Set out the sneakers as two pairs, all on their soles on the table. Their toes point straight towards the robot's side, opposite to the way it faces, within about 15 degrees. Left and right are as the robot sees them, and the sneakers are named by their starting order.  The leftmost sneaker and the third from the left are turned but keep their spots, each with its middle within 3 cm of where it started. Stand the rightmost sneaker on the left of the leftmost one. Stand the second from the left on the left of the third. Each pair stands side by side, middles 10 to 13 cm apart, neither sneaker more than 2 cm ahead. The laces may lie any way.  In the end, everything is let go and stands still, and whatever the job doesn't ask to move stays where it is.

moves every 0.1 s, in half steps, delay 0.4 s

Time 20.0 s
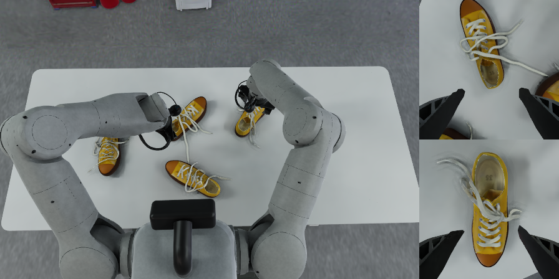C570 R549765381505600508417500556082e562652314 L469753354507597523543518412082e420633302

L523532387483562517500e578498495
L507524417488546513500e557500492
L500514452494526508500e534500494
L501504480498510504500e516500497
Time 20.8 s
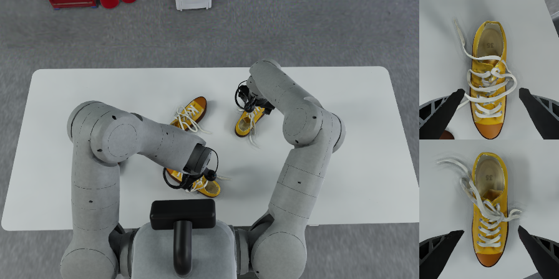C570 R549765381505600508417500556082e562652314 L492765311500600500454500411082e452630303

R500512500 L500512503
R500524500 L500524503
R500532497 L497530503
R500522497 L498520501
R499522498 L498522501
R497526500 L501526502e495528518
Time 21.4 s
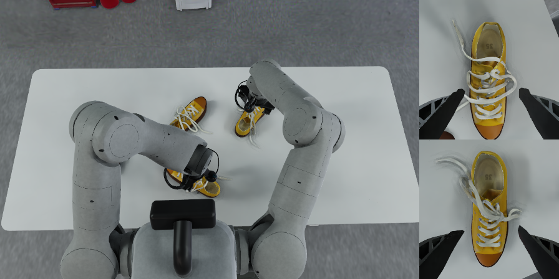C570 R549766382505600508417499556082e562653314 L492766311500600500453500412082e453631303

R497534497 L499532498e493532522
R499524498 L500522497
R500522497e481510509 L500522500
R500526500e478512509 L500526503
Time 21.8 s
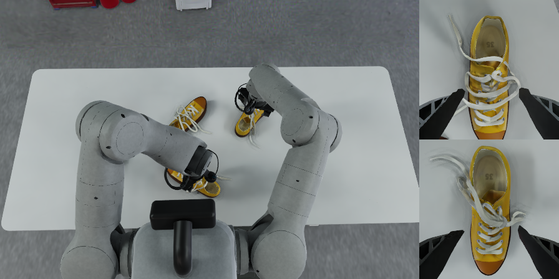C570 R549771381505600508417499556082e562656316 L492771312499600500453500412082e454635306

R502532499 L498530501
R500522497 L499522498e491524514
R497522497 L500522500e489526515
R497524500 L502524499
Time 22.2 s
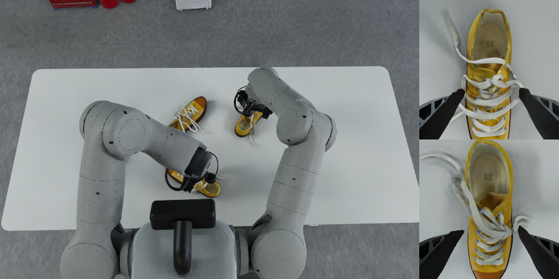C570 R549776382505600508417499556082e560659317 L492776312500600500453500412082e454640309

R497526497 L500524500
R499522498 L499522498
R499516498e481508506 L500516500
R499512498e480504504 L500512500
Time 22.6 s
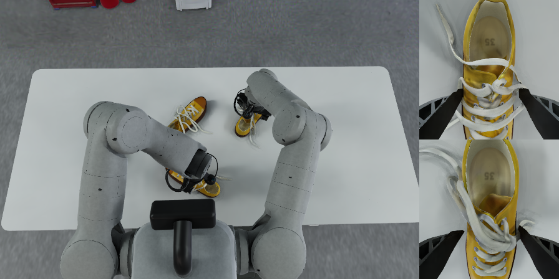C570 R549780381505600508417499556082e558661318 L492780312500600500453500412082e454644311

R500506500499500498460 L500506500500500500460e490512506
R500502500499500498460 L499504498500500500460e488510505
R500502500499500498460 L499502498499500498460
R499502498500500500460 L499502498500500500460
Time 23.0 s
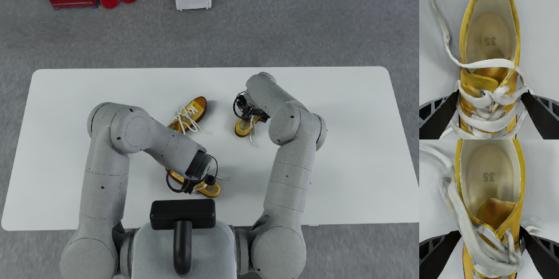C570 R549784381504600508417499556082e557664319 L492783312500600500453500412082e454647312

R499502498500500500460 L499502498500500500460
R500472503501498502490 L484460503
R502444506504498505490 L470420508
R506426516505500506490 L458400521
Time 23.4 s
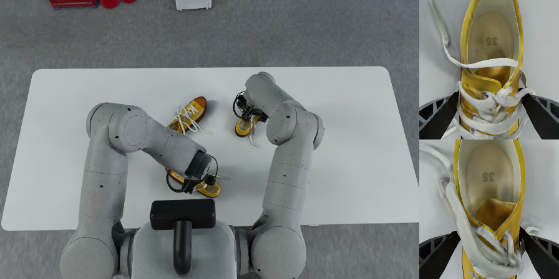C570 R549784381505600507417500556079e555663319 L492783312500600500453500412079e452647312

R509426519505500506490 L453400528
R505458512 L470440521
R502484506 L491476514
L500496503
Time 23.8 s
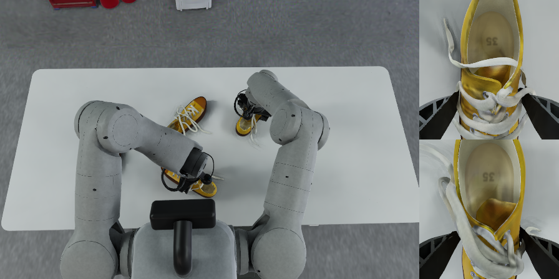C570 R550778381503600508417498555079e557659318 L487774311499600499453498412079e449640310

hold
L501498504
hold
hold
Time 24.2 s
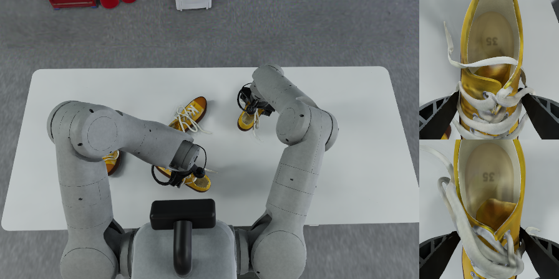C570 R550771383501599510417495555079e559654316 L482765314499600500453499412079e442631304

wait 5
L494500511500492500490e494500500
L476496542503474500490e479500500
L444492584507450502490e459502499
L408488619510428502490e439504498
L370486634508410501490e422508494
L329486632508396501490e410512489
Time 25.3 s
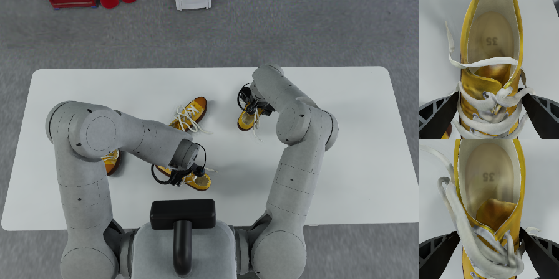C570 R550771383501599510417495555079e559654316 L481764317500600500460500408079e439631304

L294488615506386500490e403516484
L271490585502382499490e402520477
L259496553500384497490e401526470
L259502517500390494490e406528466
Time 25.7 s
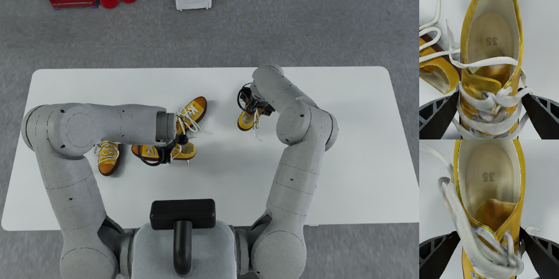C570 R550771383501599510417495555079e559654316 L457761343497600506519506402079e426632303

L277508486499398493490e416530462
L302510463498410494490e427528463
L341510459498428494490e441526467
L382508460499446496490e458522473
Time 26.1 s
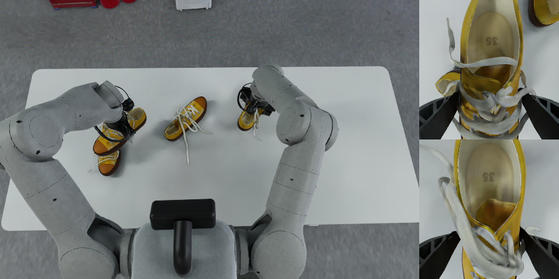C570 R550771383501599510417495555079e559654316 L411760355496600503585505447079e408636298

L431506473499468498490e475512484
L472502487499488498490e490506495
L496500498
hold
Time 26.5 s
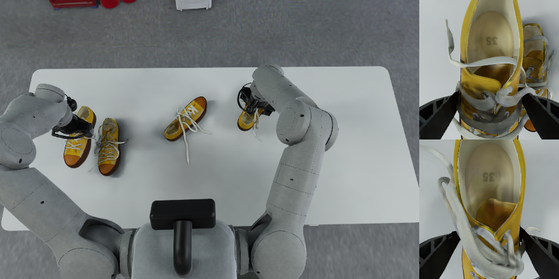C570 R550771383501599510417495555079e559654316 L377761348500600501600500498079e396641292

hold
hold
R500500500500522503490
R500500500501544504490
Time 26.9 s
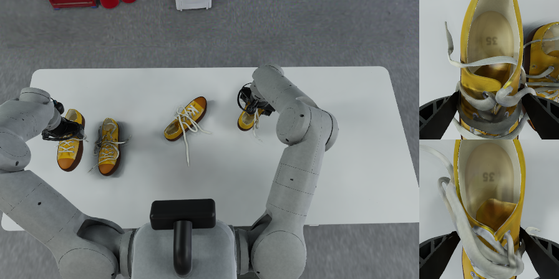C570 R550771383501599510417495555079e559654316 L374761346500600500600500503079e393642290

R498500501501572507490
R496500498499592511490
R496502498501600513490 Le516494512
R496504498502600511490 Le519492515
R496504495499598511490
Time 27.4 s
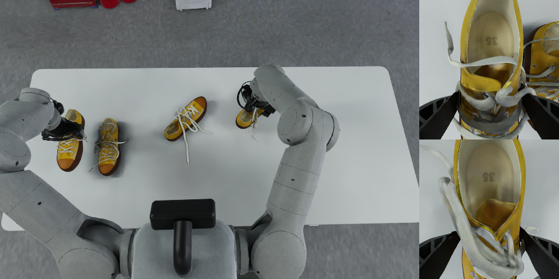C570 R551770384502599511439493579079e561655315 L374761346500600500600500503079e394642291

R495504497499598511490
R494502500502600511490
R493502498501598513490
R493504495501598513490e517516495
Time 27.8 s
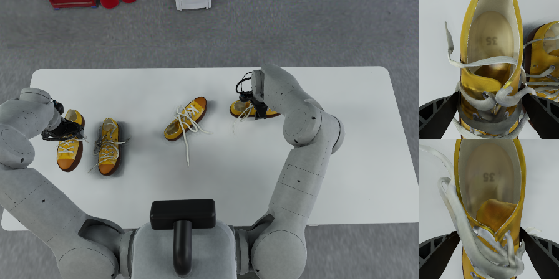C570 R551770383501599510509490599079e565657315 L374761346500600500600500503079e395641292

R495504497501600513490e513514497 Le516496512
R499502496499590508490 L500512500e516502518
R500502494497582508490 L499524498
R496504495498570507490 L499530498
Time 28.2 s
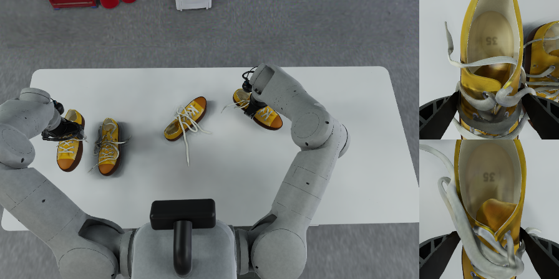C570 R551770384501599511568491573079e569659313 L374761346500600500600500503079e396641292

R499502498500550506490e480484507 L500530500
R499502498501536504490e477480507 L500530503
R506500500500530500490 L500528500
R504514499503516500490 L500528500
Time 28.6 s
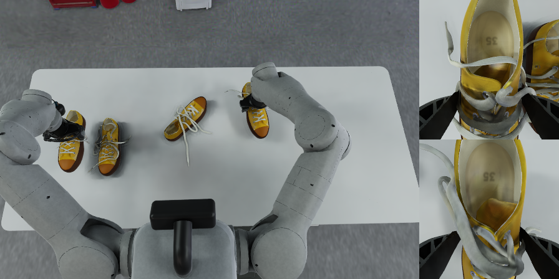C570 R551770383501599510598497519079e571661313 L374764346500600500600500503079e398642294

R500526500507502499490 L500530500
R500532494507496499490 L501530502
R501534492 L500530500
R500534494503498500490 L500530500
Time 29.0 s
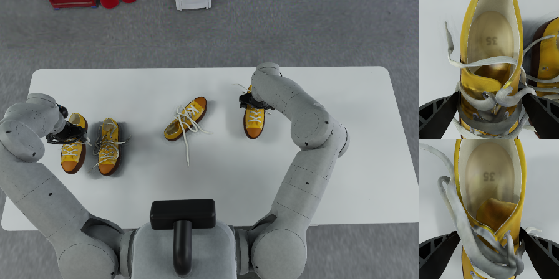C570 R551770384501599512600500492079e569660314 L374771346500600500600500503079e397647297

R499534496504498499490 L500530500
R499530496 L500526500
R498528494e484508509 L501522502
R498528494e480508510 L501522502
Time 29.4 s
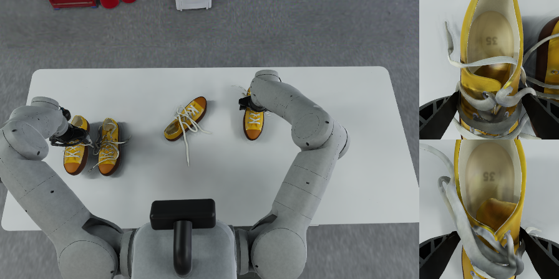C570 R551777384501599517600500494079e569662314 L374776346500600500600500503079e397651298

R499528493 L500522503
R499522490497500500514 L498514501500500500514
R498514489496500501505 L501506502
R496510490
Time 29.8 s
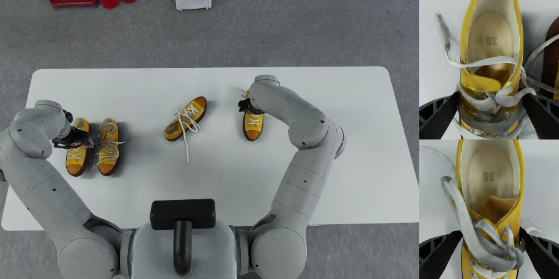C570 R551780385501598519600500494079e568664315 L374780346500600500600500503079e397654299

R498506494
R498506494
R498506494
R496470495 L501464502
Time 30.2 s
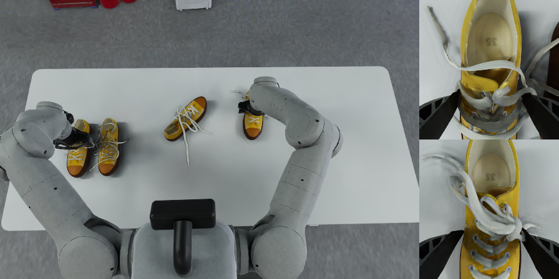C570 R551783384501598518600500494082e567665315 L374783346500600500600500503082e397656300

R497432497 L500428500
R505406503 L505406506
R513404502 L511404509
R550416490 L546414518503516500500
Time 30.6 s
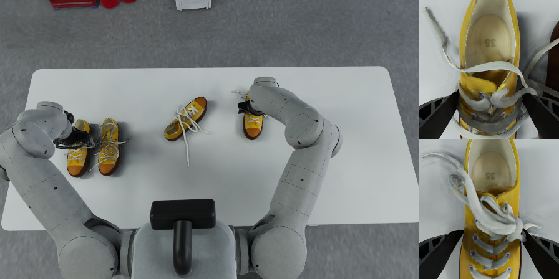C570 R551782383501599516600500494082e568662314 L374781345500600499600500503082e397653299

R582426481 L578422528503532500500
R601432475 L599428530502540499500
R594430476 L599428530500540500500
R595428478 L597428529500538500500
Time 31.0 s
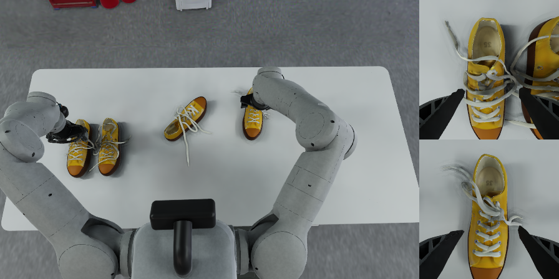C570 R553766383501599517600500494082e572654310 L376766346500600499600500501082e399643296

R595430478 L597428529501540502500
R556458488e519476467 L558456518501524502500e543470500
R517484498e498484491 L521484508502508499500e524486503
L497500497
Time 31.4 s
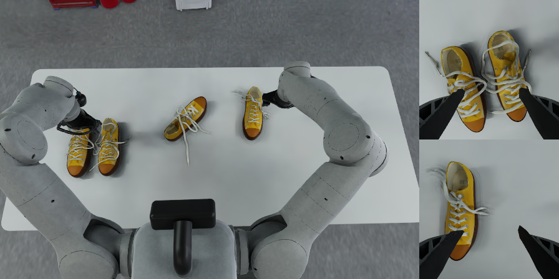C570 R574751377501599516600500495082e583646300 L397750352500600499596500472082e407632294

L496500498
hold
hold
L499500498498524501500
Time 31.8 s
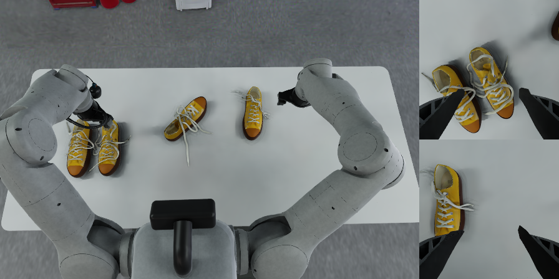C570 R581745375501599517600500494082e587643294 L405744355500600500592500462082e413627294

L499500498500550500500
L500500500500582500500
L502500499500602500500
L500500497498608501500
L499500496498610501500
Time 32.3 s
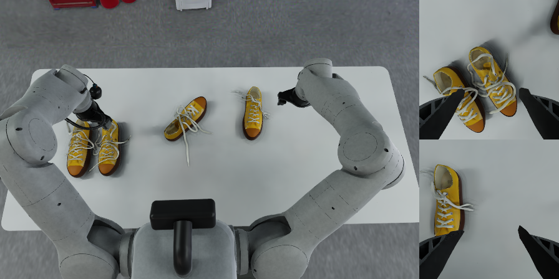C570 R581745375501599517600500494082e587643294 L404744355500600500584500446082e413627294

L497500497498608501500
L497502497498608501500
L497502500500608500500
L497500500500608500500
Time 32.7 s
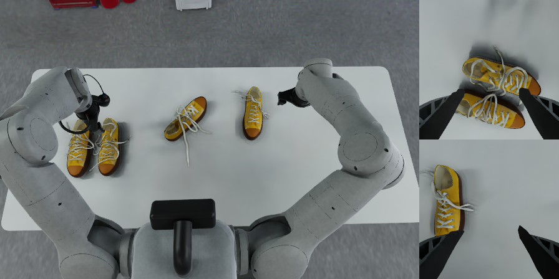C570 R581745375501599517600500494082e587643294 L405744355500600501520500402082e414627294

L497500500500608500500
L500500500500608500500
L503500500500608500500
L503500500500612497500
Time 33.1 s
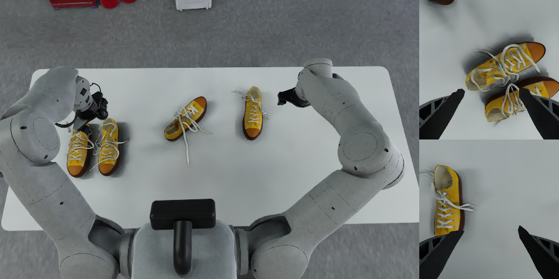C570 R581745375501599517600500494082e587643294 L405744354500600500442500419082e413628295

L506500500499598496500e429532474
L504502499500586497500e442530479
L503502500500552497500e467518487
L504502499500520497500
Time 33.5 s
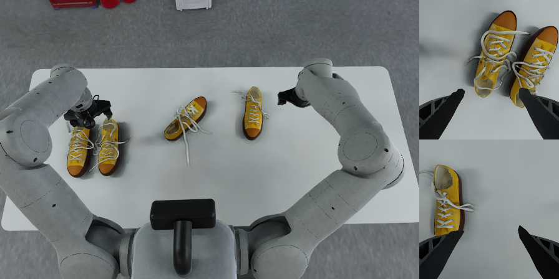C570 R581745375501599517600500494082e587643294 L404744355498600500402498478082e408630293

hold
hold
hold
L502500506498502501500e505500506
